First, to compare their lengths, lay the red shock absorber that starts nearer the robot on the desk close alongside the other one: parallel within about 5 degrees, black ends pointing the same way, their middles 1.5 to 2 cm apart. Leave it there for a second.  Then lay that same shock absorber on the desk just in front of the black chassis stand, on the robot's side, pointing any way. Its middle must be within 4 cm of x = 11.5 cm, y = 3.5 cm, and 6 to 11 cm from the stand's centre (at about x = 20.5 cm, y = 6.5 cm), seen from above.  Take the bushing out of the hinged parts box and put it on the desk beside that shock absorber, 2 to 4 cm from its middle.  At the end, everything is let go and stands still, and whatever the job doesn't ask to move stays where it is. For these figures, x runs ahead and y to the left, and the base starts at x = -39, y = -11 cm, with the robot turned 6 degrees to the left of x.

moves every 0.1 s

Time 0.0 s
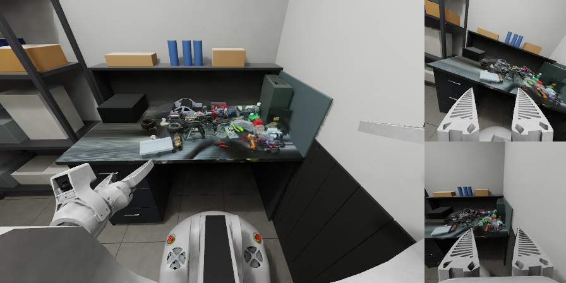C536 R589536317496535594600501503119e597562189 L437589338495534594594470516119e421548176 E500536

B505501497 E497497
B510503496
B514504495
B518506494
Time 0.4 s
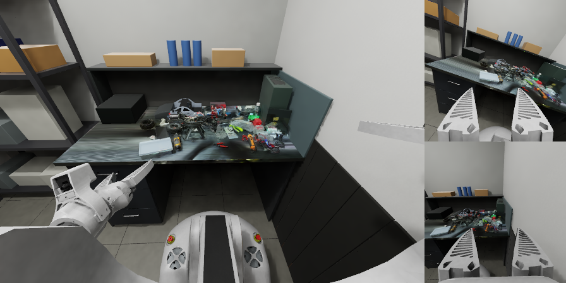C535 R588538320496535594600501504119e597564193 L436591341494534594594470517119e421550178 E500536

B520507494
B521508494
B521508494
B521508493
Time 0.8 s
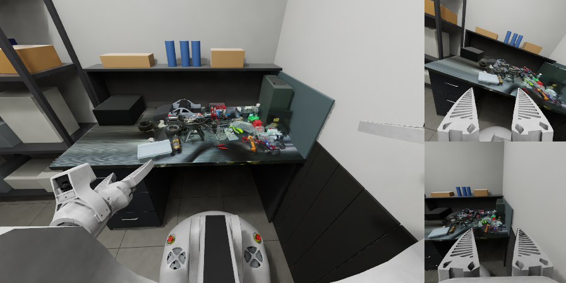C536 R585535319497535594600501503119e592561191 L434588341495534594594470516119e416547179 E500536

B521508493
B521508493
B521508494
B521508494
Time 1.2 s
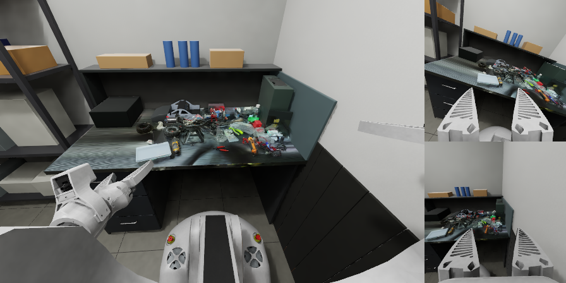C536 R586537318497535594600501503119e594563190 L434590340495534594594470516119e417549177 E500536

B521508494
B521508494
B521508494
B521508493
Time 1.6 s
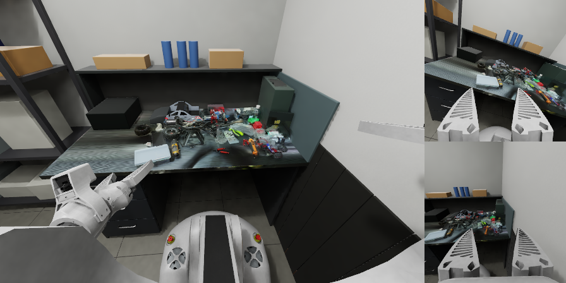C536 R589539319496535594600501504119e598564191 L438592340494534594594470516119e421550177 E500536

B521508493
B521508494
B521508494
B521508494
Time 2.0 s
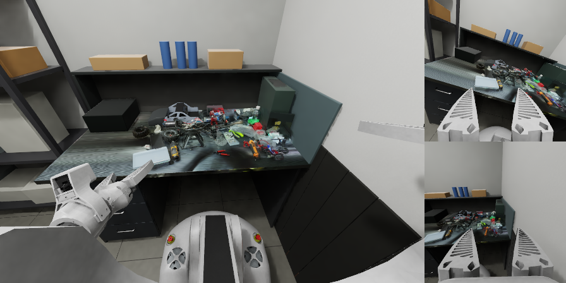C536 R588538318496535594600501504119e596564190 L436591339494534594594470517119e420550176 E500536

B521508494
B521508494
B521508494
B521508493
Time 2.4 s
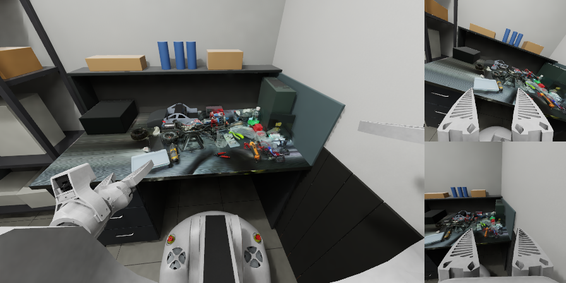C536 R588538318497535594600501503119e595564189 L436591340495534594594470516119e419549177 E500536

B521508493
B521508493
B520508494
B520508494
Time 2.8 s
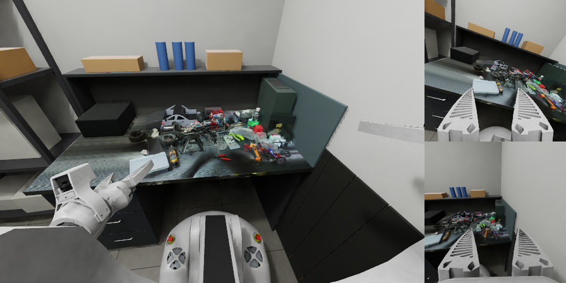C536 R589539315497535594600501503119e597564187 L438592337495534594594470516119e420550174 E500536

B520508494
B521507494
B521508494
B521508494
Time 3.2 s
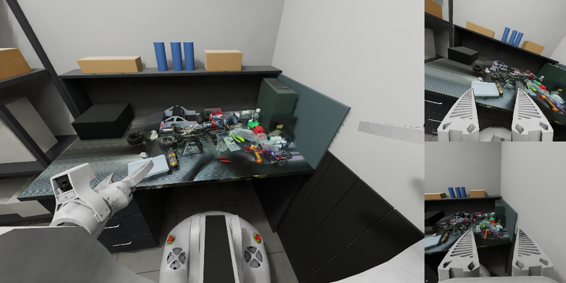C536 R587538313498535594600501501119e592564184 L436591337497534594594470514119e416550175 E500536

B521508494
B521508493
B521508493
B521508493
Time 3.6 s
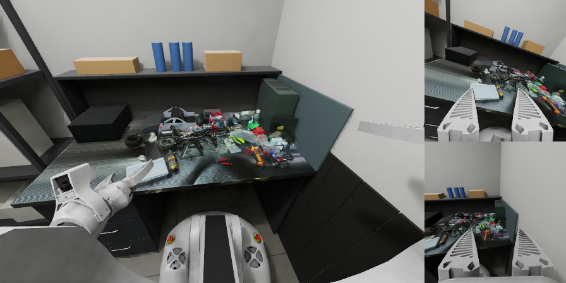C536 R587535317496535594600501503119e595561189 L435588339495534594594470516119e419546175 E500536

B521508494
B521508494
B521508494
B521508494
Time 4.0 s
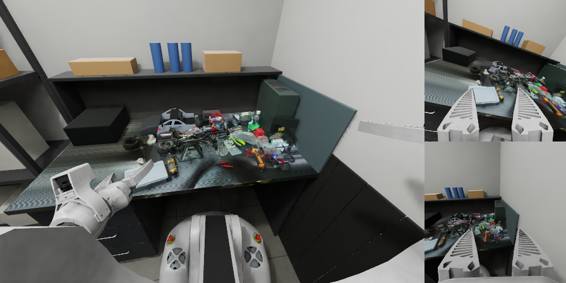C535 R588538318497535594600501502119e595563190 L437591341496534594594470515119e419549178 E500536

B521508494
B520508494
B520508493
B520508493
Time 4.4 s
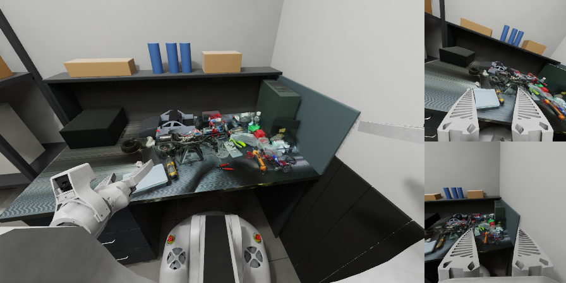C536 R591539315498535594600501502119e597565187 L439592338496534594594470515119e420551176 E500536

B521508493
B521508494
B521508494
B521508494
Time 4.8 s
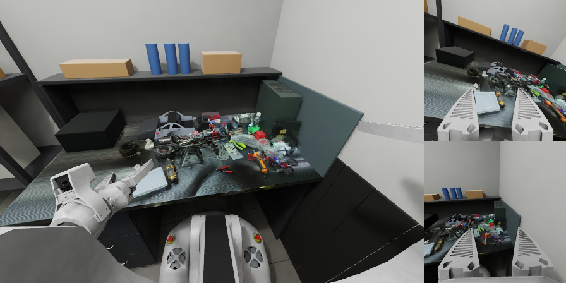C537 R588540313498535594600501502119e594565185 L437593337496534594594470515119e418551174 E500536

B521508494
B521508494
B521508493
B521508493
